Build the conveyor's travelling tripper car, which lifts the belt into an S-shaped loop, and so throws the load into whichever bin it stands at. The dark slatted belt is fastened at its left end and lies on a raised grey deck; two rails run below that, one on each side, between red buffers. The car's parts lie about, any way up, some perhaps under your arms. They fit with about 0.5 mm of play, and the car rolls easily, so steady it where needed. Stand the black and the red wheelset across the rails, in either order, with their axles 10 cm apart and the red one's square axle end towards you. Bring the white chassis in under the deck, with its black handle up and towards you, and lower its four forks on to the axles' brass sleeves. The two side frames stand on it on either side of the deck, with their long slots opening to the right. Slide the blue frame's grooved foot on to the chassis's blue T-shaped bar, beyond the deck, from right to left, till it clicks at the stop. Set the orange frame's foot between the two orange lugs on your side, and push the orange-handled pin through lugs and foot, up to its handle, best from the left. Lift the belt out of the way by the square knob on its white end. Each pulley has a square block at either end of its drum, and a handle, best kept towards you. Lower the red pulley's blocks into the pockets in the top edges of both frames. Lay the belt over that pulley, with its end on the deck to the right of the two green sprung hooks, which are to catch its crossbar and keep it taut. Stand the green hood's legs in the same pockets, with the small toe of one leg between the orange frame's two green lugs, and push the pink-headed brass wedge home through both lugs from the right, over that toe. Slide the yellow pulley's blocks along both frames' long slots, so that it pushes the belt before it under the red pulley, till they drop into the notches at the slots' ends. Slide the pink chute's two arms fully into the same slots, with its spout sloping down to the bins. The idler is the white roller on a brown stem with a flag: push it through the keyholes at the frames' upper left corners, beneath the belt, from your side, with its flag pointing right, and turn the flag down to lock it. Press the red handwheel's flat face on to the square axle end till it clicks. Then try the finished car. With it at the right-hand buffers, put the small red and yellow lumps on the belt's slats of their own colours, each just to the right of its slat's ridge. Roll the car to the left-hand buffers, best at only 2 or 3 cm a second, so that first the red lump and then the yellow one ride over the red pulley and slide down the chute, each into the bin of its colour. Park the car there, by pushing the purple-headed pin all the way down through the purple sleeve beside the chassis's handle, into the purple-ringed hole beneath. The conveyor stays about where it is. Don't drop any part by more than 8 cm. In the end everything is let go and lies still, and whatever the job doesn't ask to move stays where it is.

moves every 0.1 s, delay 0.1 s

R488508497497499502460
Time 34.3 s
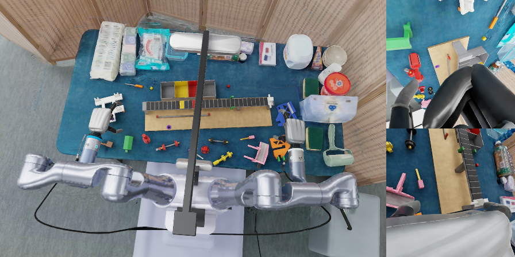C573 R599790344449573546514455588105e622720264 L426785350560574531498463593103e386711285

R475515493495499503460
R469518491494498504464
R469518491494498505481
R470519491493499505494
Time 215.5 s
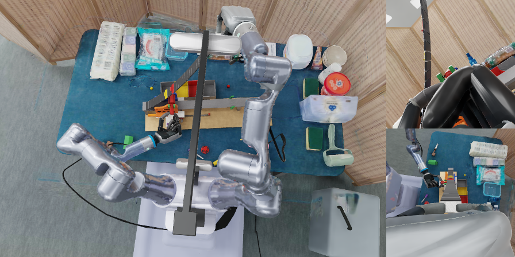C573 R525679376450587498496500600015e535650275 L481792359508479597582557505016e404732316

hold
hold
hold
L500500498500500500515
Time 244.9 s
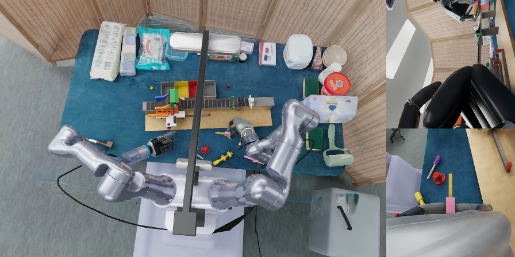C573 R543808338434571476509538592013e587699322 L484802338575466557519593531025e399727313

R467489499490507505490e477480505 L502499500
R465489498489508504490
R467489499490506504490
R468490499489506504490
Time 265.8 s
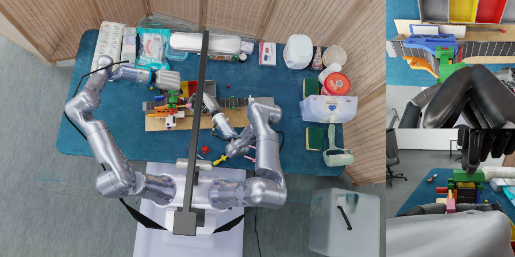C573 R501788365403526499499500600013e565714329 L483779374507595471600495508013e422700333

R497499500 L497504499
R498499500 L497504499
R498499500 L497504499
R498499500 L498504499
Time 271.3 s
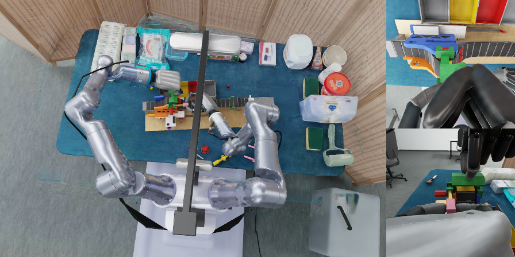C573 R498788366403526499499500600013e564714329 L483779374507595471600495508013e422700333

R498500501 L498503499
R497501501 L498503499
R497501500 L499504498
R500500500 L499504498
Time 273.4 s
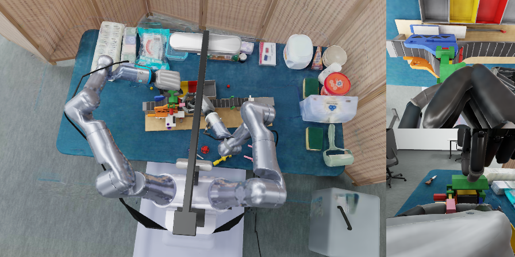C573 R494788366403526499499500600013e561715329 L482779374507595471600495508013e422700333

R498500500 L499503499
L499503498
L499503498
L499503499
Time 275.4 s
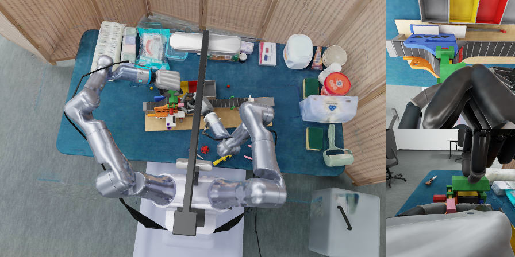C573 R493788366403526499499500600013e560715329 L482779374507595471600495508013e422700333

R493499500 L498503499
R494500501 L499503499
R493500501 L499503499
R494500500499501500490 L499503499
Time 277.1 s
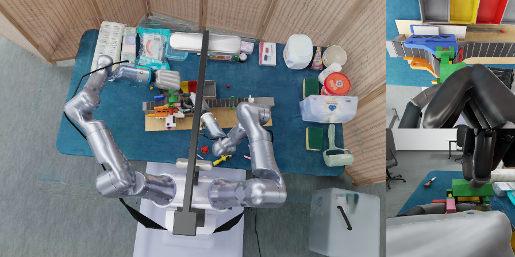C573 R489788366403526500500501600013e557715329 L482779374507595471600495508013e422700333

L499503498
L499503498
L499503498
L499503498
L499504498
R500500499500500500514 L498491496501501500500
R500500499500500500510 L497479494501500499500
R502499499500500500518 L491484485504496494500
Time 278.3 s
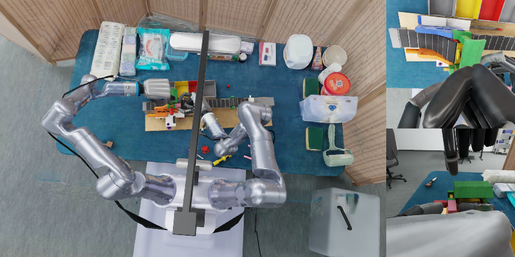C573 R492787365403526499499500600024e558715329 L474777364521596484597481515023e406696321

R532505486508497487506 L483506473507490486505
R531508480509496485500 L484505472507491486500
R531507479510496485500 L484505472507491486500
R531506479509496485500e507512498 L484505473507491485500
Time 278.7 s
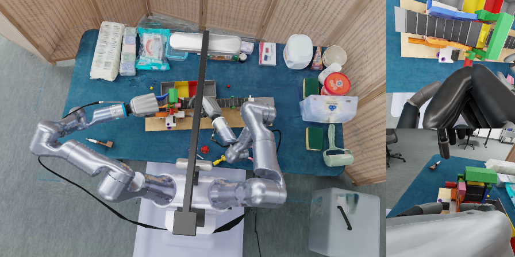C573 R504788360410543499493488599027e561715329 L466781353539592500590462523029e394706307

R531505479509496485500e509512498 L483506473508491485500
R531503478509496486500 L482507474508491486500
R530503476509496486500 L481508474508491487500
R520503485505498491500 L488504484505494492500
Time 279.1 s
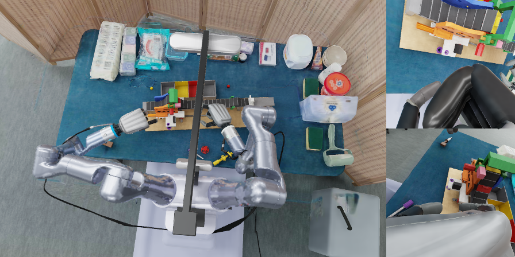C573 R516789351421562501483477596028e563720328 L459784342555582516577443527030e389721294

R518503483504498492500e514515495 L496500495501498496500
R522502476507496488500e518522493 L499497502
R519502479504498492500 L500498502
R516503478504498493500 L501497502
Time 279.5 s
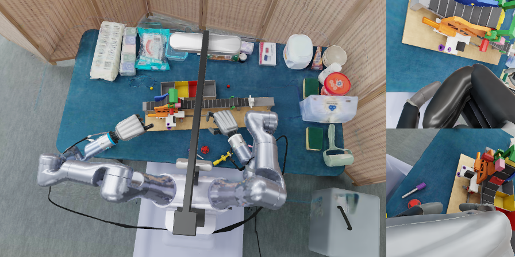C573 R524790343431573503474471592028e568727326 L457785339558579519574439529030e389726289

R519506472505497490500 L500497502
R518506470504497491500 L500498502
R516511472504498493500e536525475
R515518472504498493500e528527473
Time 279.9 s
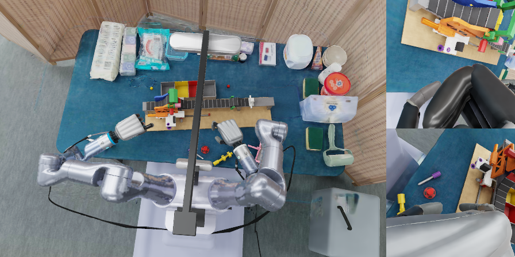C573 R530792333442581507465468588028e578737320 L457785339559579520573438528030e389726289

R514522471503497493500
R513525474503497493500
R512528477503497493500
R511527479502498493500e520515472
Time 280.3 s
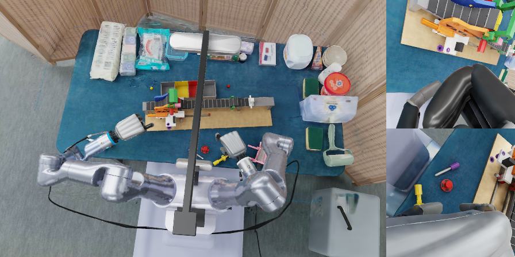C573 R536801323451587510458467584028e586747310 L457785339559579520573438528030e389726289

R507517486501499495500e524506477
R506514490501499497500
R506514490501499497500
R505515488501499497500e514505481
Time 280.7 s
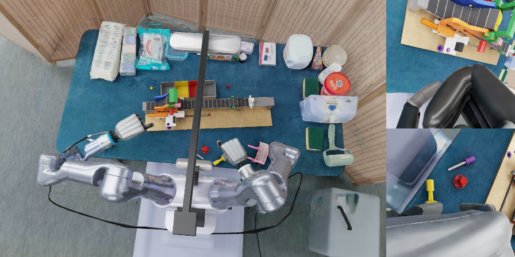C573 R539808318457589512454467582028e591751301 L457785339559579520573438528030e389726289

R504513490e517502480
R505510493500499498500
R504507495
R503507495500500498500e512499485
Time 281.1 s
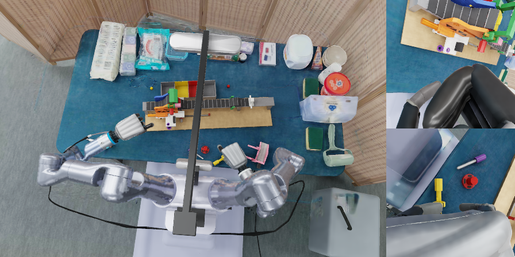C573 R540812315459590512452467581028e595752295 L457785339559579520573438528030e389726289

R503507494e515499482
R503507495500500499500
R503507495501499498500
R502505496
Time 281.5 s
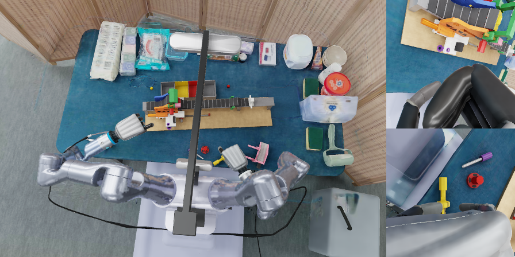C573 R541815313461591514450467580028e599752291 L457785339559579520573438528030e389726289

R501502496e506498493
R500501497e506498494
hold
hold
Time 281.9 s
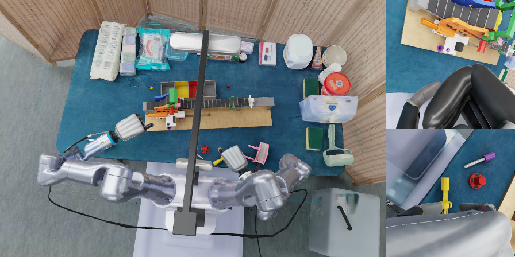C573 R541816313461591513450467580028e600752289 L457785339559579520573438528030e389726289

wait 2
R493506491
R487510484499501500500
R485509484
R489510493e498508484
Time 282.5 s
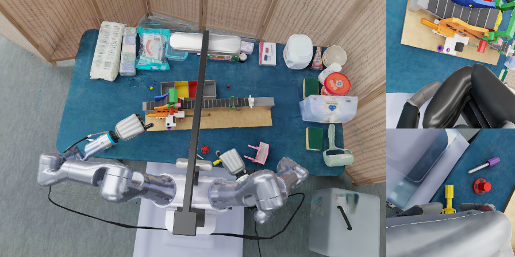C573 R538818309462592513451468581028e598755286 L457785339559579520573438528030e389726289

R492512499e500505487
R495511502
R496507502
R497506501
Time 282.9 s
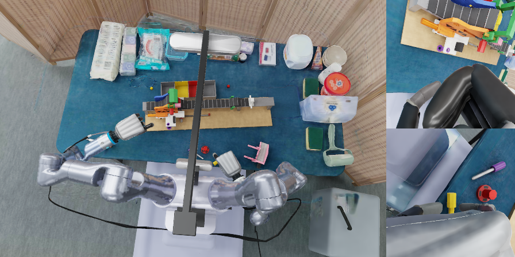C573 R535822308462592513450468581028e597758281 L457785339559579520573438528030e389726289

R496506501
R496507501e501502491
R496507501e502502490
R499505501
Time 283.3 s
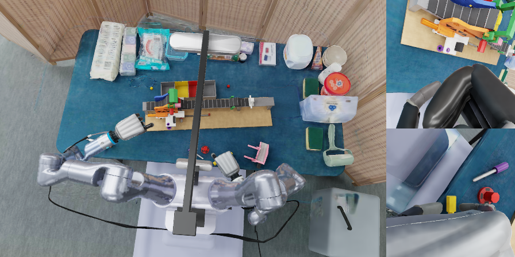C573 R534825308462591513451468581028e596759280 L457785339559579520573438528030e389726289

R499503501500501500489
R498502501500500500489
R498502501500500500475
R499501501500500500480e502500496
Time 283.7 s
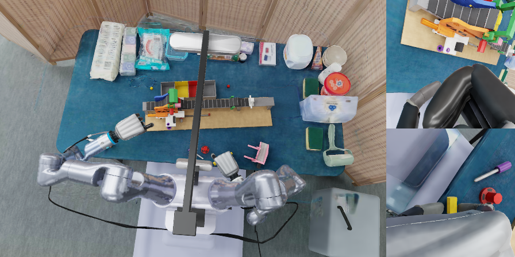C573 R534826308462592513451468581015e596759278 L457785339559579520573438528030e389726289

R499500501500500501488e502499496
R500500500500500500488
R500500500500500500488
hold
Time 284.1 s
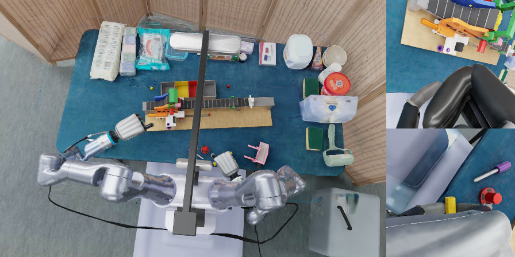C573 R534826309462592513451468581015e597759278 L457785339559579520573438528030e389726289

hold
hold
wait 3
R499489502 L515503499
R497478503499500501490 L529505497
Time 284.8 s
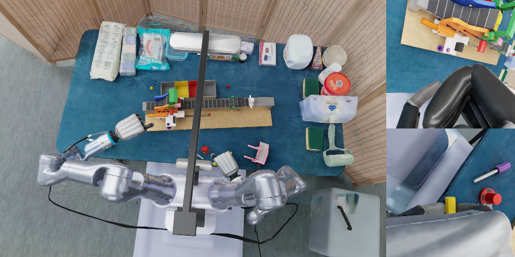C573 R533826308462592513451468581015e597758278 L458785339558579520573438528030e389727289

R496477504499500503490 L530505496
R488482511495498507490 L531505496
R480484518492497510490 L534506496
R480487518493497508490e504486523 L530504496
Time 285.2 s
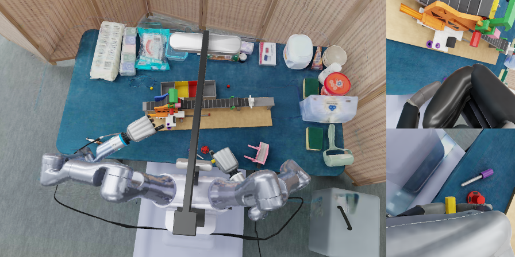C573 R530818311455589507452469582015e600754284 L470787338558579520573438528030e390730290

R480489517492497508490 L530505497
R478489518491497511490 L533506498
R481490517493497509490 L530505497
R480491517492496509490 L521509500
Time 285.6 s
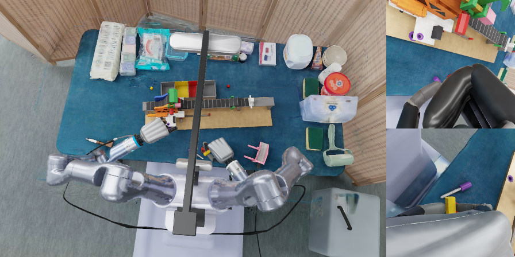C573 R520813319441581493453473584015e600747295 L484789337559579520573438528030e392736291

R476488520490496511490 L515515503499499500500
R482490516494497507490 L510513503
R481491516494497508490 L504506501
R476490518490496511490
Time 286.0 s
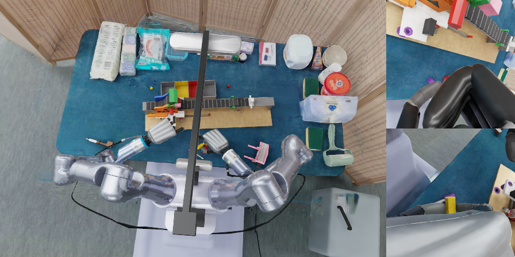C573 R513809325432571482453476585015e599742303 L488793338559578520573438529030e395740291

R482491517494496508490
R482491516494497507490
R480491516492497509490
R481490517494497508490
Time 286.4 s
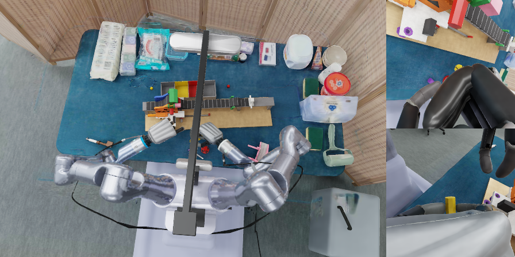C573 R503805333422555470453481586015e595736310 L488794338559579520573438529030e395740291

R490496509498498503490
R491496507498498503490
R490496507496498505490
R490495508497498504490
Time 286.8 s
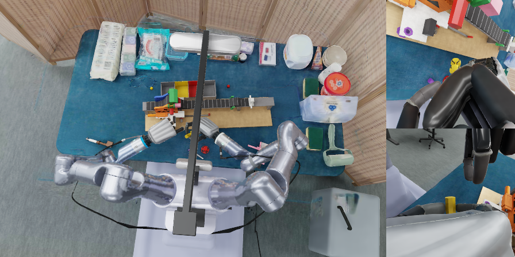C573 R499803336420548465452482586015e593734313 L488794338559579520573438529030e395740291

R492497506498498503490
R493497505499499502490
R493497504499499502490
R492496503498499503490
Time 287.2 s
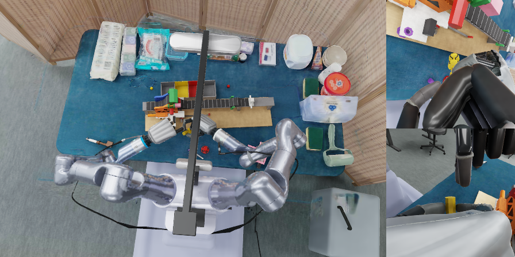C573 R497802339418545463452483586015e592733315 L488794338558579520573438529030e395740291

R493497504498499502490
R493497504498498502490
R496498502
hold
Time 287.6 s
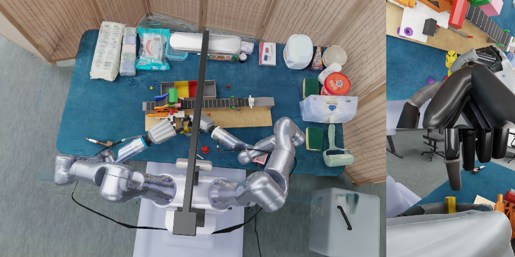C573 R495801340418540460451484586015e590732316 L488794338558579520573438529030e395740291

hold
hold
L504504501
L507508502
L507507502
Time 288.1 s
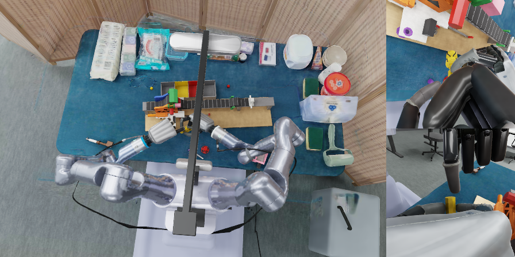C573 R494801340418541460451484586015e590732316 L489795338558579520573438529030e395741291

L505505502
L505505502
L505506502
L505505501
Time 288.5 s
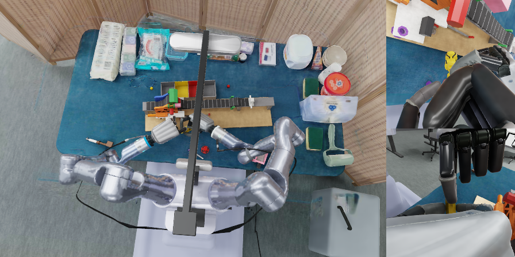C573 R494801340418541460451484585015e590732316 L491797339558579520573438529030e397744292

L504503501
L503502501500499500487
L502503501500499500487
L502501500500500499475
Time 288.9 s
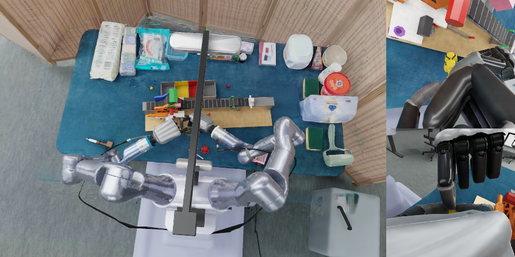C573 R494801340418541460451484585015e590732316 L492799339558579520573439530025e399746292

L501500500500500499481
L499500500500500500488
L499500500500500500488
L499500500500500500488
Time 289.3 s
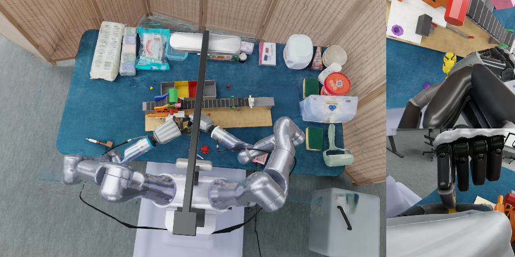C573 R494800340418541460450484585015e590732316 L493799339559578521573438529016e399746292

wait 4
R501501501500501500514
R501501501500501500511
R501501501500501500507
hold
hold
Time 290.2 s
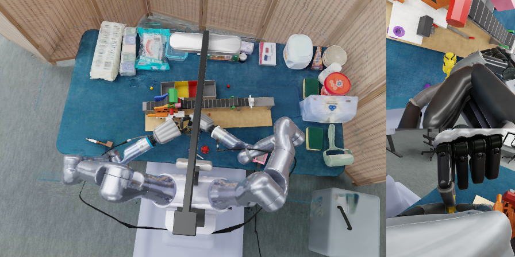C573 R495801340417541461451484586017e590732316 L492799339558579521573438530016e399746292

hold
R500499499500499500515
R501499500500499500515
R511493507500500499508
R519487512
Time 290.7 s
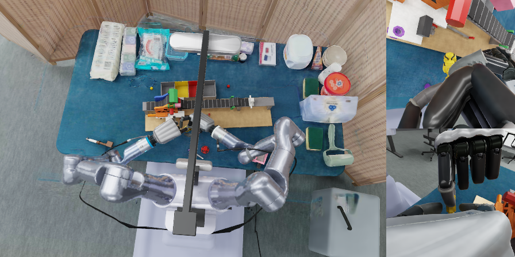C573 R495800341418541460451484586027e591731316 L492799339558579521573438530016e399746292

R511478519501499494500
R498475520501497490500
R491468523501498490500
R495480515501499493500
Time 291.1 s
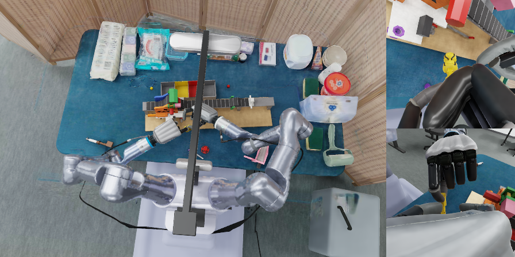C573 R499792348423549460448488585028e591717320 L492799339558578521573438530016e399746292

R493480514501498493480 L502499502504499503490
R491478518501497489480 L503497504508499505490
R487469524503497489492 L503496505509499506490
R491480515501498493500 L501497505506499504490
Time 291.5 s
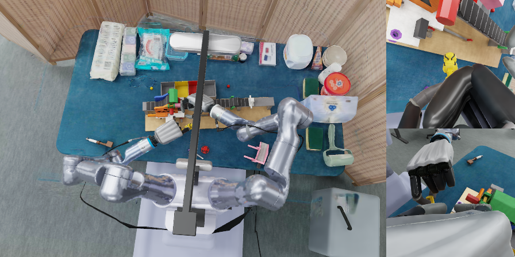C573 R496783356431560459445494583012e584701323 L493798340555579527575439525016e399746292

R489484515503496493500 L501497505507498504490
R486483520504494489500 L501497507511498507490
R484479523506494490500 L503496505510498506490
R480485522508492490500 L503495506511498507490
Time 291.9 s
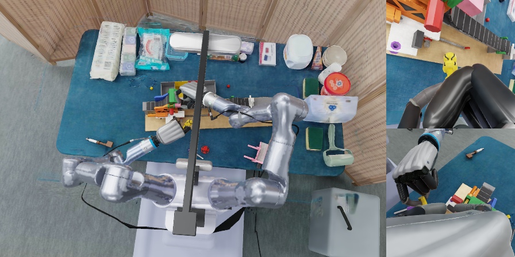C573 R491776363442570458440497580012e575688324 L494797342548579538580443519016e398746290

R477491523509489490500 L504495508514498508490
R484495514506492494500 L503496506509498505490
R485500512506492494500 L503497506508498506490
R480504516508489492500 L503496508513498509490
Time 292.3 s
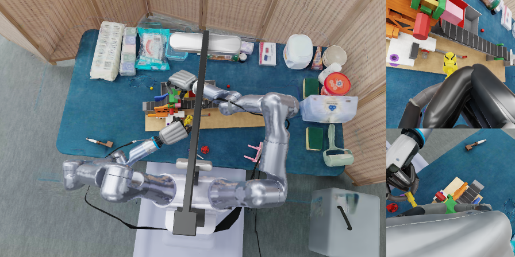C573 R484773372457581460430497571012e567686325 L496795344538575554585449512016e399748287

R482508513507492495500 L504495508515498510490
R492516505503497498500 L504496509514497510490
R498514499 L505497509514497510490
R499504500 L505498509514497510490
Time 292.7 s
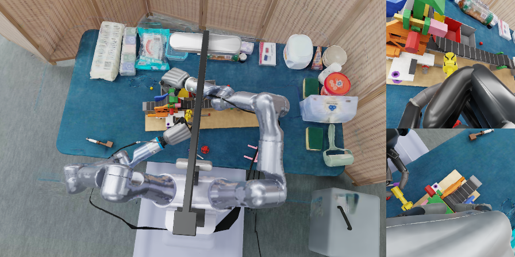C573 R479778375464585462424497565012e564691327 L497793348525566571592460504016e400751284

L504499509514497511490
L504499509514497511490
L504499509514497511490
L504500509513497511490
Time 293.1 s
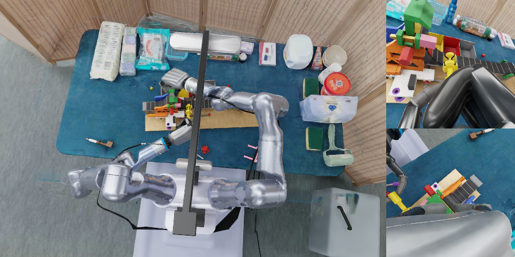C573 R479778376464585463424497565012e564692327 L499792350514554583596473501015e403754281

L504500509513497512490
L503500509513497512490
L503501510513497511490
L502502510513497512490e510509500
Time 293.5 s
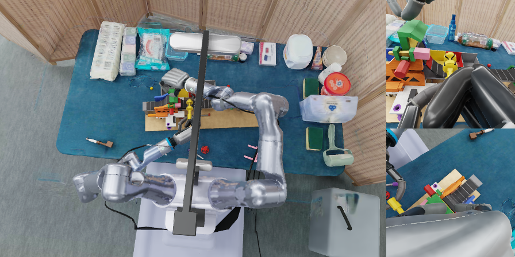C573 R479778376464585463424496565012e564692327 L501792353503538592599490500015e407758278

L496509510509497509490e505504506
L493514508504499504490
L492514507503500503490
L493510505
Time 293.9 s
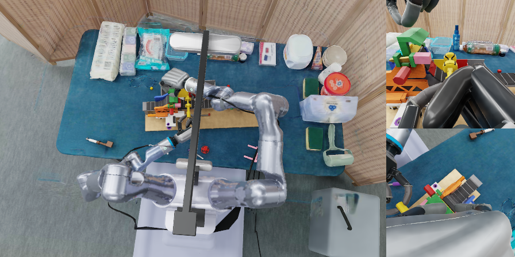C573 R479778376464585463424496565012e564692327 L499796357497526596600501503015e409760279

L494507504
L494506503
L495506503
L495506503
